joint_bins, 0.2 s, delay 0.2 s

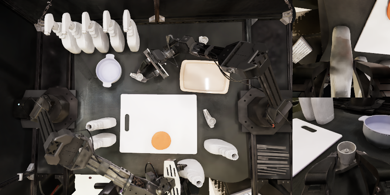R joints -39 48 0 95 73 -138, 150 67 44, -60 78 -16, 79 61 0, 30. L joints -30 47 -37 -156 -59 -48, -253 -129 90, 9 -52 -85, 99 16 0, 38. Camera 2 -16 856, 7 7 -100, 1 -100 -7

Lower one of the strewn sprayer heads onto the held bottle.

130 122 133 131 130 156 0 127 120 129 130 104 115 0
